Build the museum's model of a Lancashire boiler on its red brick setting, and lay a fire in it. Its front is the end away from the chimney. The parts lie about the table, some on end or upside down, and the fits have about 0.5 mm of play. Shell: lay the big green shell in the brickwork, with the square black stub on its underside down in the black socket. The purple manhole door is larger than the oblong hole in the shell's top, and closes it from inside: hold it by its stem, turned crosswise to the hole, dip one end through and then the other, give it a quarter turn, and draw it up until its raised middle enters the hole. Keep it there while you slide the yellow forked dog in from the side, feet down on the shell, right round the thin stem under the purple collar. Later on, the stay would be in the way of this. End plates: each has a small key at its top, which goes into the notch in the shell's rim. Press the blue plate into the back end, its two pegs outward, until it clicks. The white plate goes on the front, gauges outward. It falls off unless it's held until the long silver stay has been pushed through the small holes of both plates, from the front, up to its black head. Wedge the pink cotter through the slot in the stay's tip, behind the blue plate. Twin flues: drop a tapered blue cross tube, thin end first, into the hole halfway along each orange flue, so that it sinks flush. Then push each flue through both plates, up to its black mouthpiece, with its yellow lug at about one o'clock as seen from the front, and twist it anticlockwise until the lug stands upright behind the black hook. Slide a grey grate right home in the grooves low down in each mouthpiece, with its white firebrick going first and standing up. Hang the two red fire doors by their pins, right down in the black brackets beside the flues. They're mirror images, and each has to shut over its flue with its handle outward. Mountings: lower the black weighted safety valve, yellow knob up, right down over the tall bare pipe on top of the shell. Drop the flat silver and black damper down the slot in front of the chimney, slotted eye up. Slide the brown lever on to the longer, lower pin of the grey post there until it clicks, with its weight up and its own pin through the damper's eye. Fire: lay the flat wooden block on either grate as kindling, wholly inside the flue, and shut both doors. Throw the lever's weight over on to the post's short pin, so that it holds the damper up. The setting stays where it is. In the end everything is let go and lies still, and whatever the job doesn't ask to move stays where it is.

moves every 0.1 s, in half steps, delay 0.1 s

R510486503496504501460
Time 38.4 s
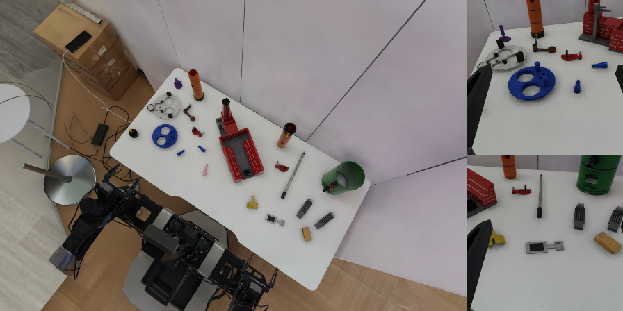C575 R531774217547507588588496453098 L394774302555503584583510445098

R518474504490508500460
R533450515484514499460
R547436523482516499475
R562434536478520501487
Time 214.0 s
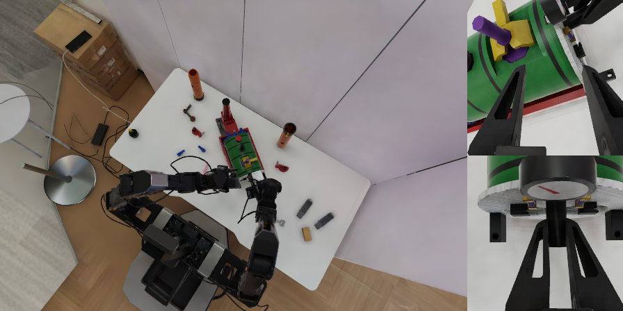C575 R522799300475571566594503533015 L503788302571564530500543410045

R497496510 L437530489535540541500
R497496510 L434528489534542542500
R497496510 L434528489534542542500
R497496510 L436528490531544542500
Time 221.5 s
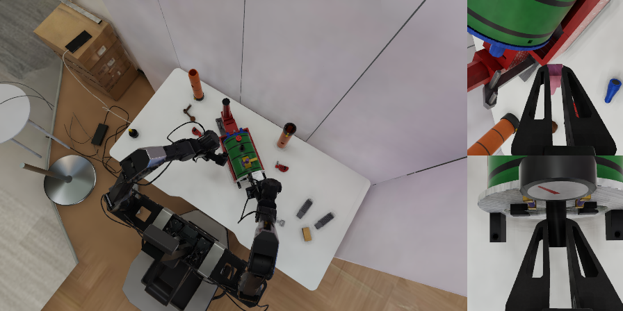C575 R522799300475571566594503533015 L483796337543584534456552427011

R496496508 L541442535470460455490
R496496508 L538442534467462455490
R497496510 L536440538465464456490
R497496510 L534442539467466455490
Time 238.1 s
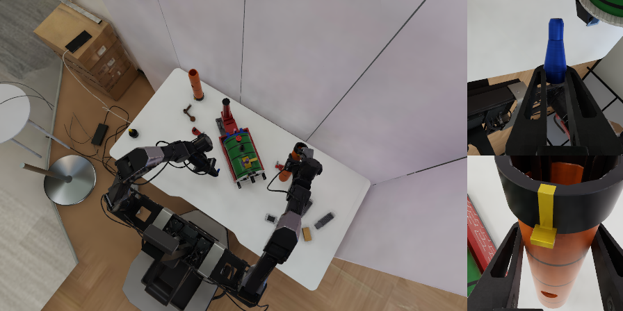C575 R567780320506566575597515480048 L483797301557572461580440506016

R485508412479516528490 L569448419454494499490
R483516416480522530490 L571452418456496500490
R477522422481524531490 L573460417455496503490
R474524425481524531490 L574464415455498503490
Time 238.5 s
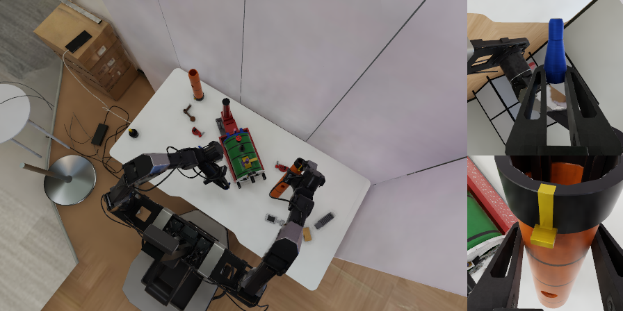C575 R563783303500577564588530464048 L495787286559557443580448531016

R473528426480526530490 L572470409456502505490
R473528426480528527490 L568474407457504509490
R470528425480528527490 L559480402458508514490
R469528424480528527490 L554486398458510514490
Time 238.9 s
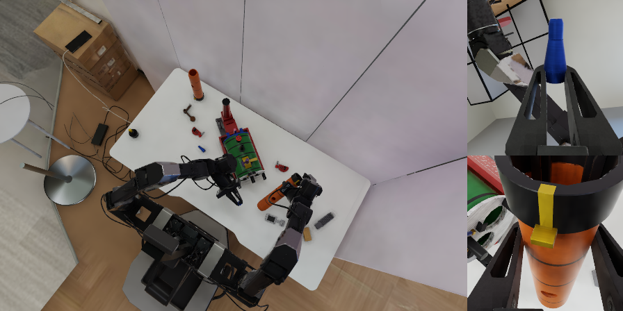C575 R558789289494585552572540443048 L509781268556540428582468547016

R469526424481530524490 L544500401462512516490
R466526423481528524490 L533512403466516515490
R465524422479528523490 L520520433478512511490
R463524423478530524490 L512522462490506503490
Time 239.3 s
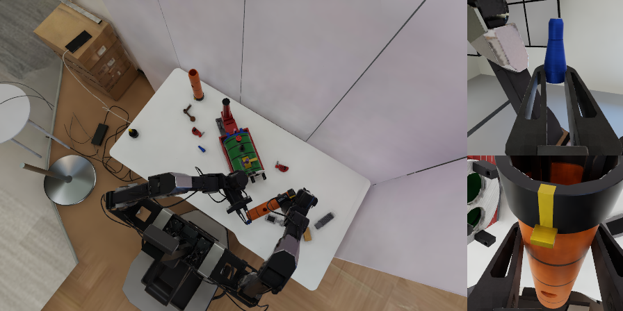C575 R551795275489590542551541424048 L516781250547526416588491546016

R460522422478530524490 L505514486
R460522422478530521490 L502510499
R463518426479528518490 L500506500
R463516430480526517490
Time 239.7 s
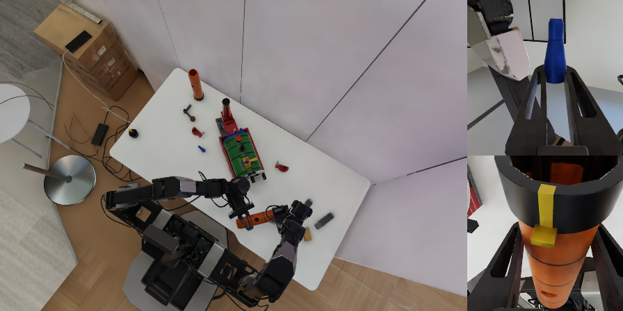C575 R544800260482594530527534410048 L517783246545524414589492545016

R473512450487518512490
R482508469492510509490
R491506484496506505490
R496504491498504504490
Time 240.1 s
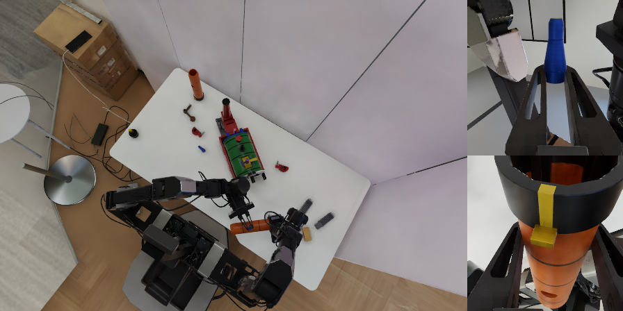C575 R539803252478595523514527405048 L517783246545524414589492545016

R496502495
hold
hold
hold
L501506504
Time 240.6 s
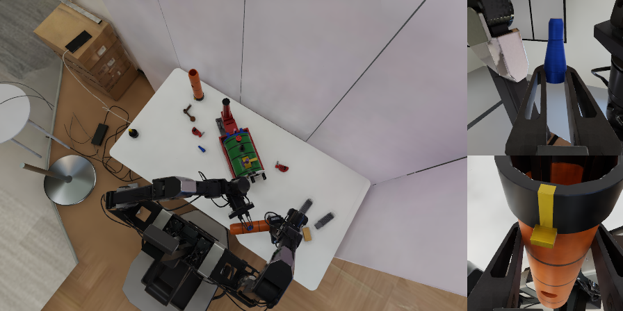C575 R539803251477595523513526404048 L517783246545524414589492545016

L502510506497500500490
L504510505
L505512506
L505512506497500500490
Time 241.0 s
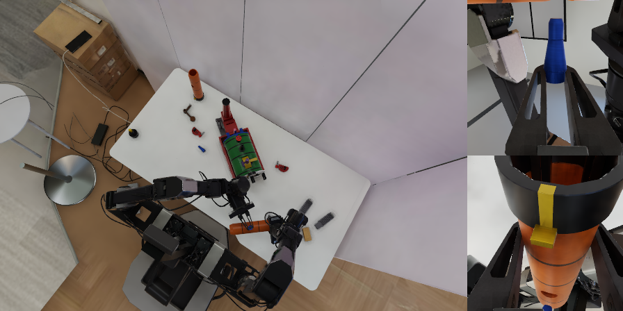C575 R539803251477595523512526404048 L518785247545523414589493544016

L505512506
L504516505
L500512503
L500512503
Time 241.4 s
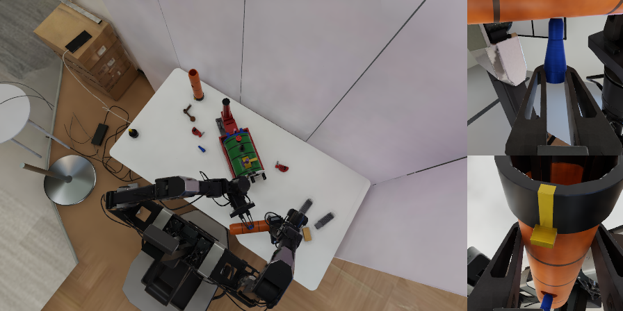C575 R539803251477594523512526404048 L518787247545521413589493544016

L501512502
L501510502
L501512502
L501514502
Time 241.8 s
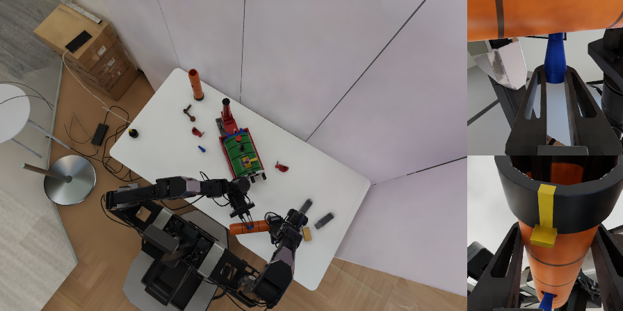C575 R539803251477594523512526404048 L518789247545521413589493544016

L501512502
L501514502
L502512503
L501510502
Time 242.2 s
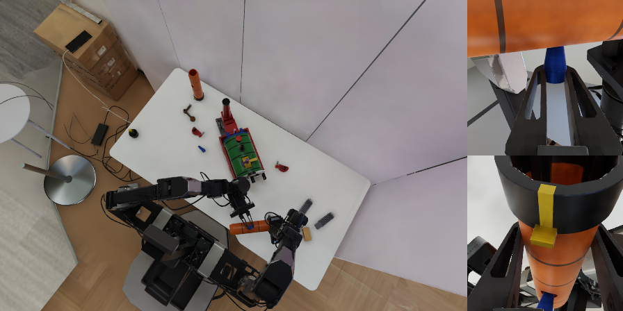C575 R539803251477594523512526404048 L519791247545521413589493544016

L501512502
L500512500
L500512500
L500506500
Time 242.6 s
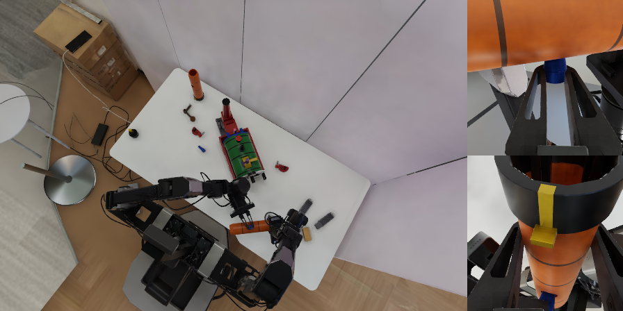C575 R539803251477594523512526404048 L519793247545521413589493544016

hold
hold
hold
L502500499500500500520
L502500499500500500520
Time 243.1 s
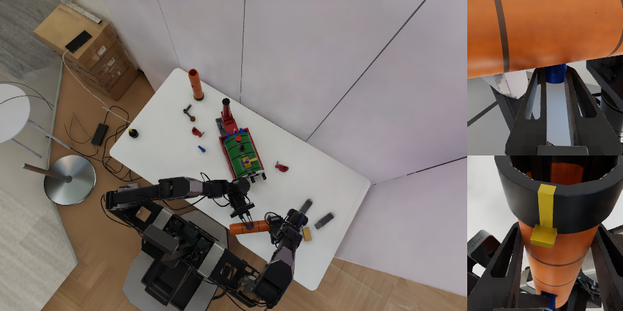C575 R539803251477594523512526404048 L519794247545521413589493544017

L500500500500500500516
hold
hold
hold
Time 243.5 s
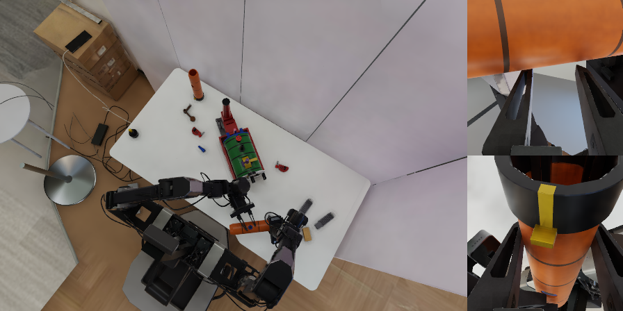C575 R539803251477594523512526404048 L519794247545521413589493544034

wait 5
R503504500497506502490 L499474506504498495500
R504508502494514505490 L497446512508496491500
R506512501489528508490 L486414528521490482500
R508514504484536509490 L476394542531484475500
R511514504484540509490 L459392552538484474500
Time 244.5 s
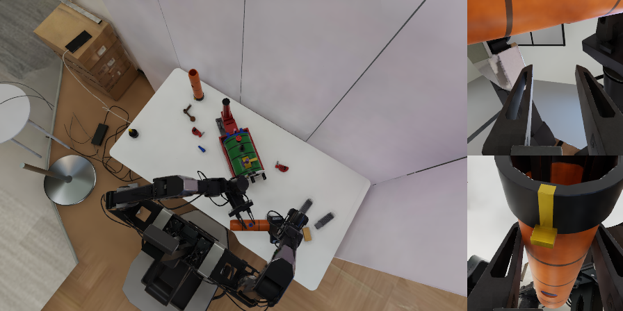C575 R539805251476595521497521402048 L517786250550527418587482547034

R512514506483544510490 L446402555544484475500
R511514504484544512490 L430416557548486477500
R510514507484544512490 L420424557550488480500
R509516506484544512490 L409438555551490485500
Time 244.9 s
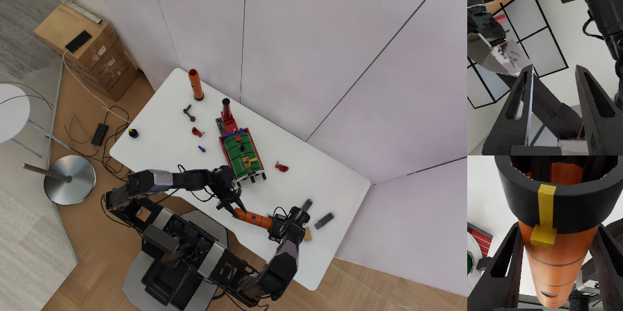C575 R541807251474595518465508407048 L507770261563541434577453544034

R509514508484544512490 L402446550552492486500
R508514511484544512490 L393458547552496489500
R508514514484544512490 L389464545551498492500
R505514514484544512490 L383474544552500496500
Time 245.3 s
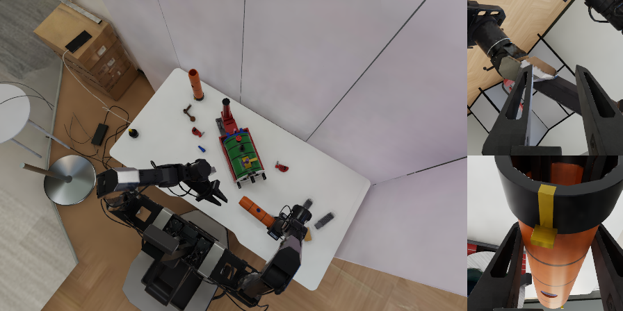C575 R542810253472595516436494423048 L488761271569556455570433524034

R503514515484544512490 L381480541552502499500
R503514520486544511490 L379486542550504500500
R501514524486542511490 L380492543550504503500
R495512534488534511490 L382498552550502503500
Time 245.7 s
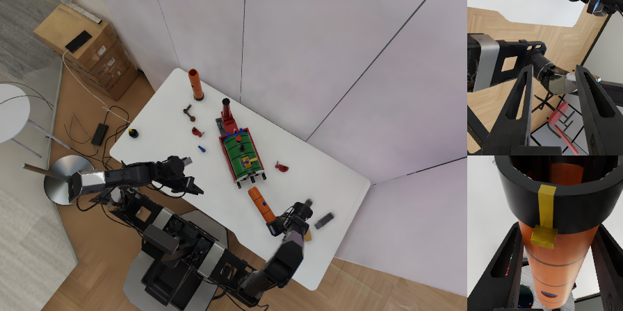C575 R543813255469594515415480451048 L466759279568569476570429496034

R492510543492526509490 L387502559550502503500
R491506539495514504490 L393506571549498506500
R491502529498506501490 L398508578549494506500
R494496519 L401508581548492507500
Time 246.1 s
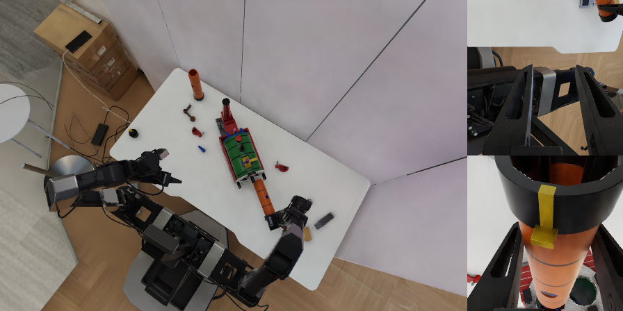C575 R542814262467593515409473467048 L445760292566575501572438469034

R498494514 L402510580547490510500
R500496510 L400512574546488516500
R499498506 L398512568546488518500
L393514557544488522500
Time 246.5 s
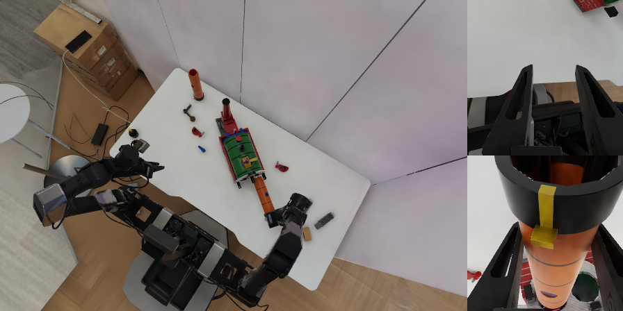C575 R541814264467593516409473468048 L427762307558576529578458453034

L390516549541486525500
L393516534536488528500
L397516526533486531500
L425514513522488523500
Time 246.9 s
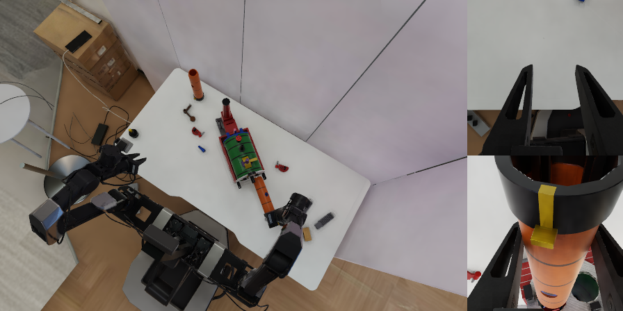C575 R541814264467593516409473468048 L406765316541574552586488450034

L452510506512492516500
L475506503504496509500
L484506502501496504500
L493504500
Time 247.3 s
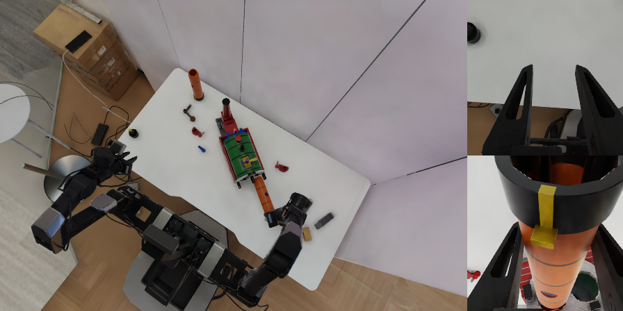C575 R541814264467593516409473468048 L398766318532574560588500453034

L497502500
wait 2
R500500503
R499502508
R497502510
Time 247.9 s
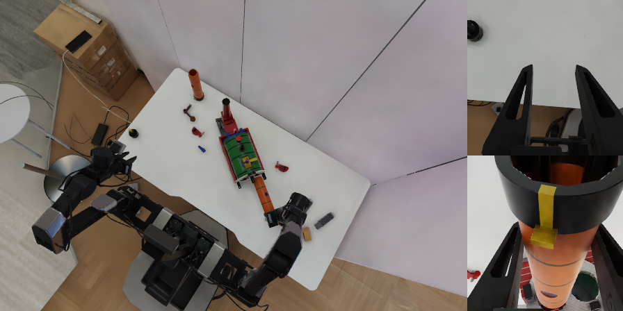C575 R541814264467593516409473468048 L398767318531574560589501454034

R497502510502500499490
R499500508
R499500508
R497500510
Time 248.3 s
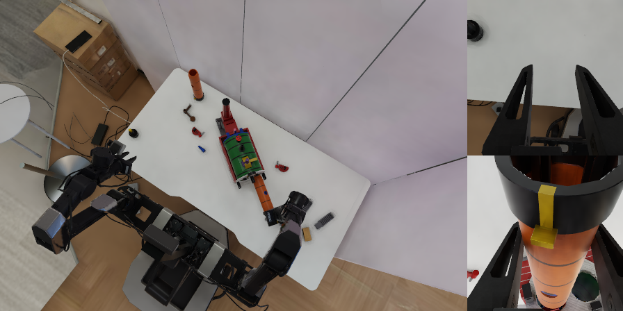C575 R540814266467593516409473468048 L397767318531574560589501454034

R497500510
R497500510
R499500508
R496500511
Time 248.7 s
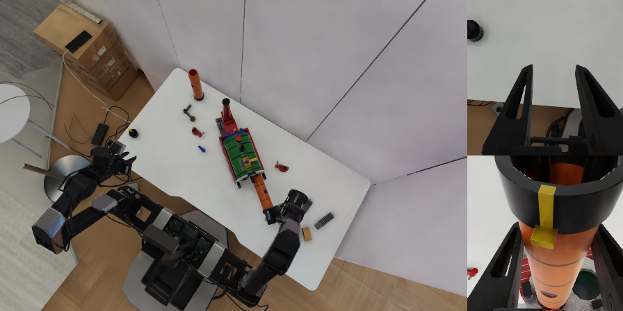C575 R540814267467593516409474467048 L397767318531574560589501454034

R495500514
R495500514
R497500512
R495500514
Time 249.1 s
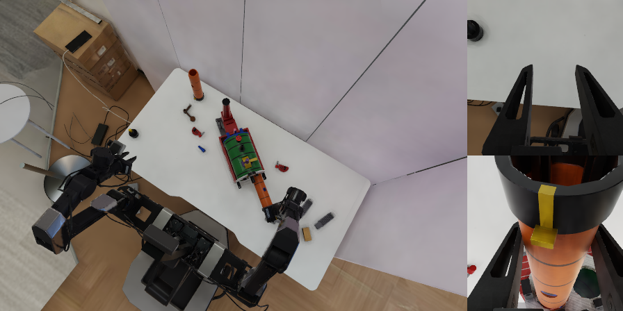C575 R539814270467593516409474467048 L397767318531574560589501454034

R496498511
R496500511
R495500514
R495500514
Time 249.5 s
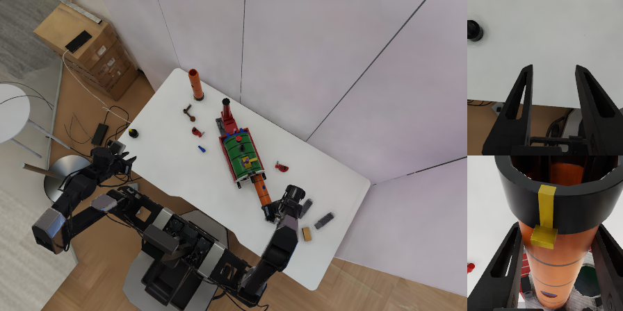C575 R538814272467593516409474468048 L397767318531574560589501454034

R495500514
R495500514
R495500514
R497500512
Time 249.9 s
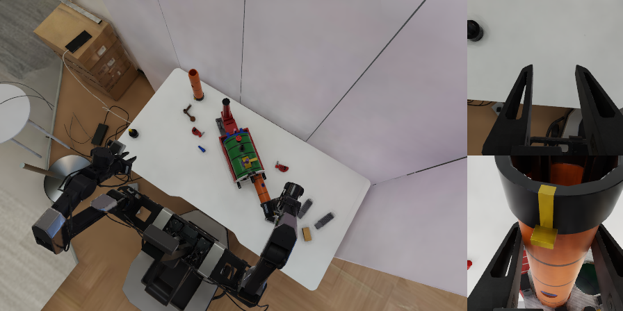C575 R537814275467593516409474468048 L397767318531574560589501454034

R495498514
R496498511
R495500514
R495500514
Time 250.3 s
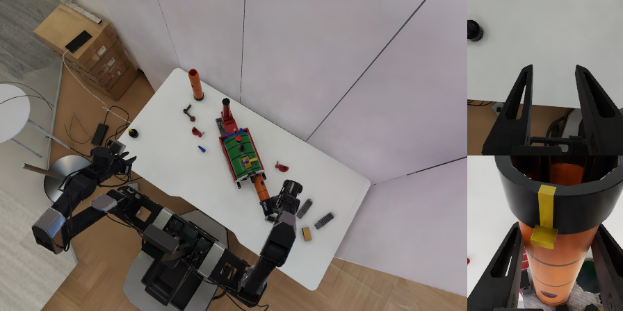C575 R537814277467593516409474468048 L397767318531574560589501454034

R495500514
R495500514
R495500514
R497500512
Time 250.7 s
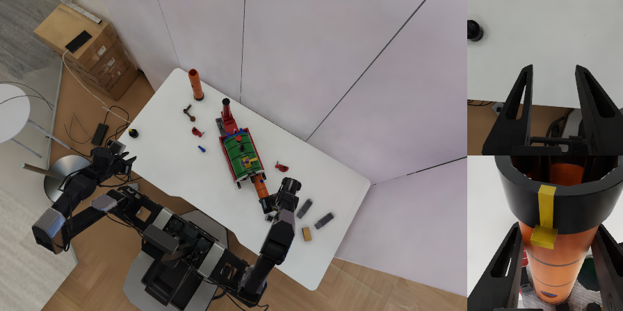C575 R536814279467593516409474468048 L397767318531574560589501454034

R497500512
R495498514
R495498514
R495500514
